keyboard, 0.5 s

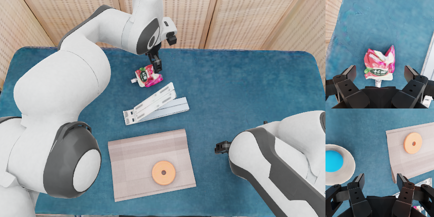R 205 693 132, -31 95 6, -95 -31 0, 59. L -39 761 497, 0 100 -1, 40 -1 -92, 85. Camera 866, 0 93 37, 100 -1 0

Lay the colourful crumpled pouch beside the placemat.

R> a56 r33 w7 k3 e12 j11 L> d11 f54 w4 e2
